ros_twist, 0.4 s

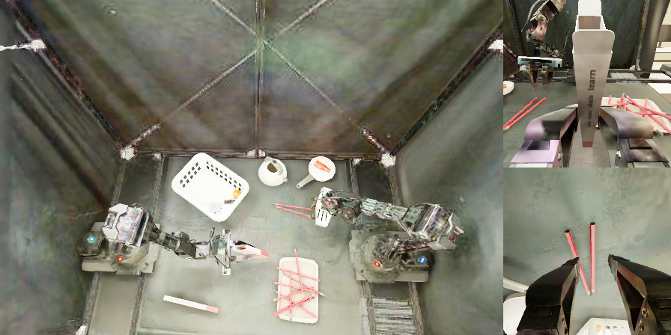R 158 -231 54, 6 21 -98, -97 25 0, 29. L -22 4 142, 4 -100 -5, -100 -4 0, 16. Camera -224 2 1234, 44 1 -90, 3 -100 0

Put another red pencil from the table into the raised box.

right_twist: {linear: {x: 0.000, y: -0.002, z: -0.019}, angular: {x: -0.01, y: 0.00, z: 0.00}}
right_gripper: {position: 0.027}
left_twist: {linear: {x: 0.000, y: 0.000, z: 0.000}, angular: {x: 0.00, y: 0.00, z: 0.00}}
left_gripper: {position: 0.000}
